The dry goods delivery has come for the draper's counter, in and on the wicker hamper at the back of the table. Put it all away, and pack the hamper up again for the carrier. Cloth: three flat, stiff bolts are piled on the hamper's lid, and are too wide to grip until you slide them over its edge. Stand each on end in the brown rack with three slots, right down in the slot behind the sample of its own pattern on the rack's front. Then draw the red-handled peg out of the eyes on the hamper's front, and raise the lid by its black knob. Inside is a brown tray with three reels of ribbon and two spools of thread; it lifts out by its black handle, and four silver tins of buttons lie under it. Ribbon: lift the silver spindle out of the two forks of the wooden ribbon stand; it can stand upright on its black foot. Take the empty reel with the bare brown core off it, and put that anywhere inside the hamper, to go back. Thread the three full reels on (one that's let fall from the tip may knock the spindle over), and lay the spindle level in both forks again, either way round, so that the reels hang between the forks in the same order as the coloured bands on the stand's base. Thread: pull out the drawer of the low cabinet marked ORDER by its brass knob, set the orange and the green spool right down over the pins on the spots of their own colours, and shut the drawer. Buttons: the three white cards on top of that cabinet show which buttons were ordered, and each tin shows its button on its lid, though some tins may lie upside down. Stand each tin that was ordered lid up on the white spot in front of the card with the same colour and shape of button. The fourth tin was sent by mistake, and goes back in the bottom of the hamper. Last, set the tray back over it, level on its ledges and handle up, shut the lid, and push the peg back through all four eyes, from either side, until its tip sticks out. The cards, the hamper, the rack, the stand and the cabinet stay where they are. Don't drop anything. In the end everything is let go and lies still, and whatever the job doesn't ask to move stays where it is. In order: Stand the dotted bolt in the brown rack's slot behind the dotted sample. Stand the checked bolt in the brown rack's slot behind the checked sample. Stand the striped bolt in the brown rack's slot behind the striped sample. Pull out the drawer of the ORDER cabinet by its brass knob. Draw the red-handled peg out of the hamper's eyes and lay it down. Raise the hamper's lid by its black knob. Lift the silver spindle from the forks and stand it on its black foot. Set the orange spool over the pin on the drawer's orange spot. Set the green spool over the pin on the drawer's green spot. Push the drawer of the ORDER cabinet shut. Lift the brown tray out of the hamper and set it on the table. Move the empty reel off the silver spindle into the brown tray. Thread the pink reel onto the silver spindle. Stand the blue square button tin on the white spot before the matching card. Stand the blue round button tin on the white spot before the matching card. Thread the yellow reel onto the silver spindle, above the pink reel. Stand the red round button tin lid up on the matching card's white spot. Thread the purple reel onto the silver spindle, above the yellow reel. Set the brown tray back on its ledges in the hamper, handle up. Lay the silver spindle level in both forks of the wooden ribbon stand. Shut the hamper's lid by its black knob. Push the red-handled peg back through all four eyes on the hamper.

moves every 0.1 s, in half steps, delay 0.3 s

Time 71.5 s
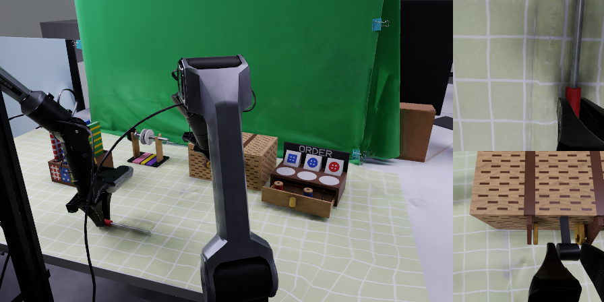C524 R492601466523584549591499459028 L428623425519598494467500406014

R505498504502500499494
R505498504502500499494
R505498504502500499504
R505498504
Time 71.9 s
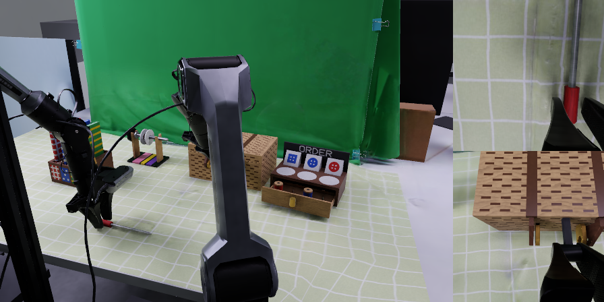C524 R492600467522584550591500459020 L428623425519598494467500406027

R504498502
R504498502 L498470501
R504498502 L498440501502500499500
R504498502 L501424502
R502484503503500498500 L505412514510500500500
R499468503505500497500 L506410523514498503500
R497458502508500494500 L505408525517498503500
R499442506513500494500 L507426546519496504500
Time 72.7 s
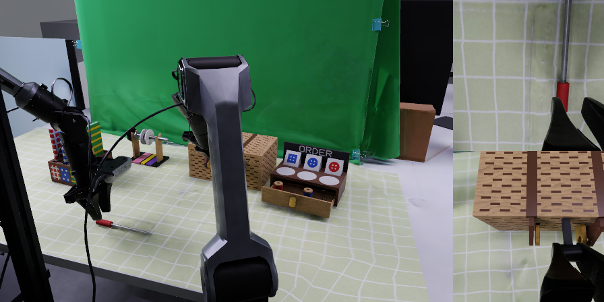C524 R492600467522584550591500459020 L428615425519598493467500405027

R501430509514500493500 L512442567525496505500
R502428511514500493500 L514456577528494505500
R507426517514500493500 L520470586528494505500
R512428521516500491500 L523482591528494505500
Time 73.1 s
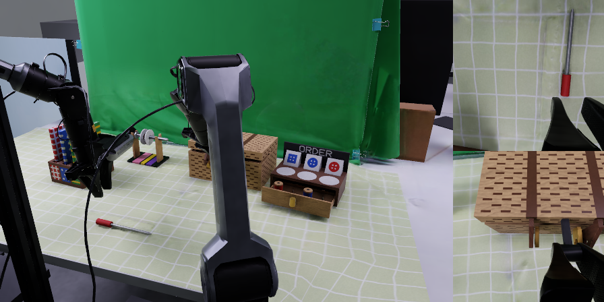C524 R492597467524582552591499459020 L429603430517599501468507406027

R516428523516500491500 L526486594529494504500
R511448516513500494500 L516488566521496502500
R514454520510500493500 L519486570523496501500
R516454523510500493500 L526484580526496502500
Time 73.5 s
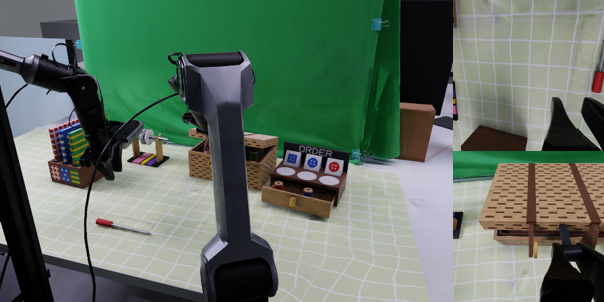C524 R494586470527577558591499459020 L433599442514598515469519407027

R519450528512500492500 L531484591530496501500
R518452534513500491500 L531482598532496500500
R518452536514500493500 L532482599532496500500
R517454539514500493500 L532480597532496500500
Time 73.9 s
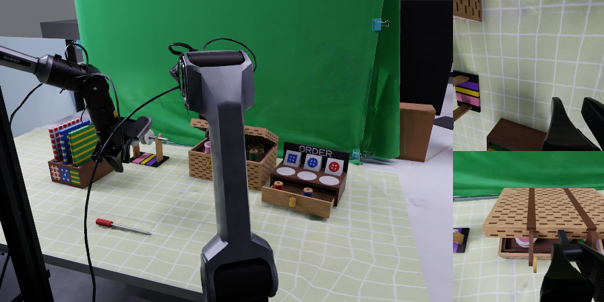C524 R496578475529571564591500459020 L436599453511596525470528409027

R518458541514500493500 L532480597532496500500
R521460544517500493500 L532478597533496502500
R521462544517500493500 L530478596532496500500
R520466547519500492500 L530478596532496500500
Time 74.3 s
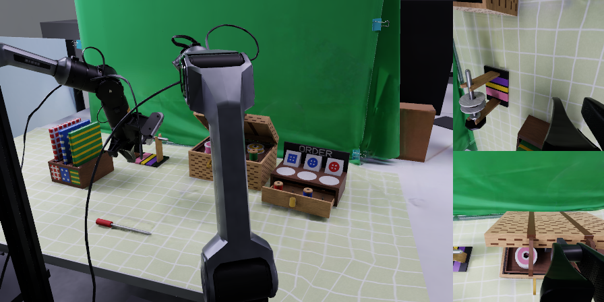C524 R499569482531564570591500459020 L440598467508592539470540413027

R522466550519500492500 L531476598532496500500
R522470550519500492500 L531476595532496500500
R523474552520500491500 L530474596533496502500
R523476555520502491500 L527474596531496503500
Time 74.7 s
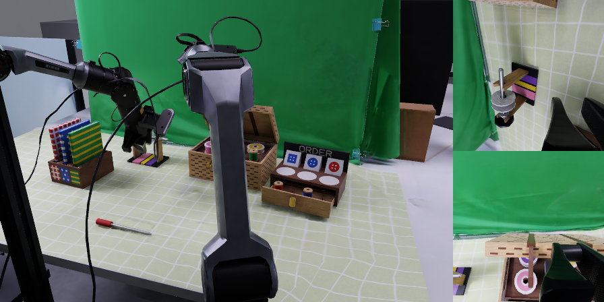C524 R502563490534555577591500460020 L444597481504585552470551419027

R523478555520502491500 L526474591531496503500
R525482558520502491500 L516478562521496502500
R527484561520500491500 L505482533513496501500
R525490558520500491500 L499484516507498500500
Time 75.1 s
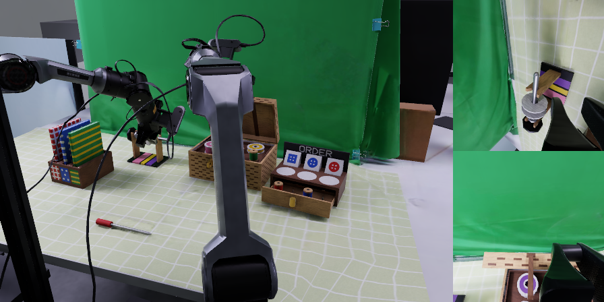C524 R507559500537543583591500460020 L449596495502576564470562427027

R523494555519500492500 L498482511506498498500
R514496534513500494500 L500484510506498498500
R512500528511500495500 L503486505
R511500526509502496500 L506490501503500498500
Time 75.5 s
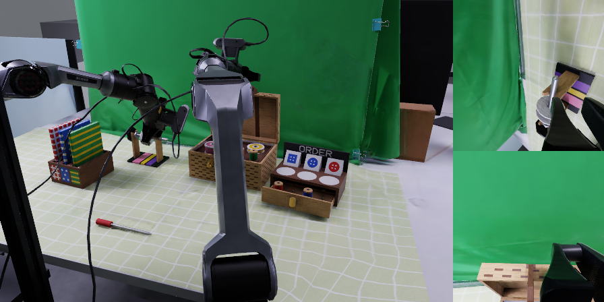C524 R511557510539531587591500459020 L450596500501573568470565430027

R512500528509502496500 L506496498
R508500519506500498500 L508498497
R505502514506500498500 L506496498
R506502513 L505496497
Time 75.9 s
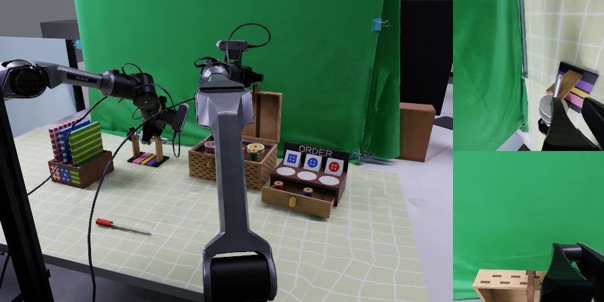C524 R514557516539523589591500459020 L450595501501572569471566431027

R506502515506502498500 L505498497
R506502515506502498500 L505498497
R506502515 L505498497
R505502514506500498500 L503498498
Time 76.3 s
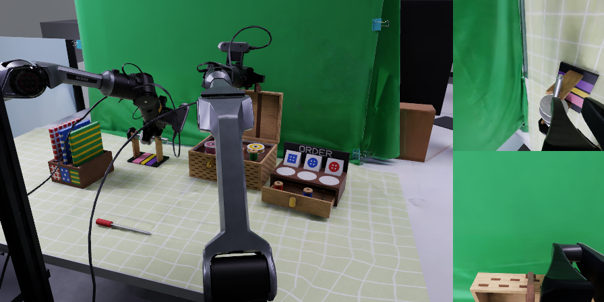C524 R515557519540519590591500459020 L450594501501572569471567431027

R503500508
hold
hold
hold
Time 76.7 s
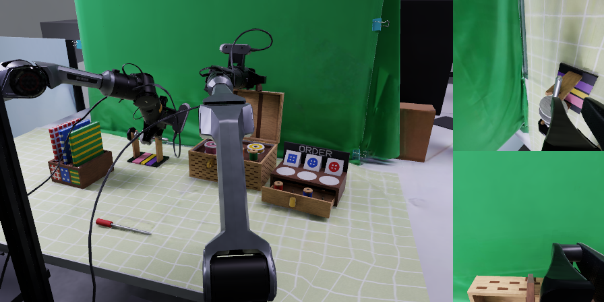C524 R517558522540516590591500459020 L451594501501572569470567432027

hold
R499498498498502501514 L505514518500504500500
R499498498498500501507 L508530536502506499500
L506542544
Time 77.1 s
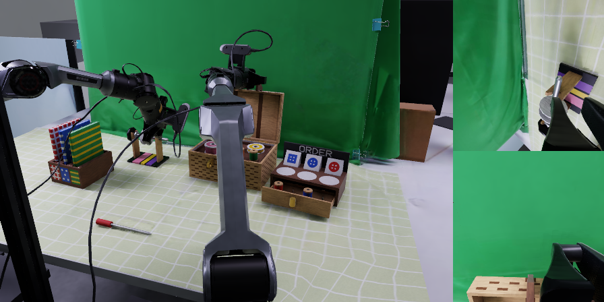C524 R517558522540515590591500459020 L451594501501572569471567431027

L504546548
R482498471 L503540547500504500495
R468494447 L502532542500504500495
R465488446 L503522532
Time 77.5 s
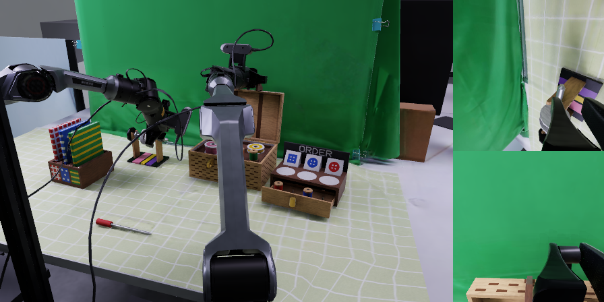C524 R517557523540515590591500460027 L452599504502572569470567432027

R465498442491498504500 L504512519
R464514433477494506500 L504506509
R470518443479494505500 L502502506
R473526443474492508500 L503502505
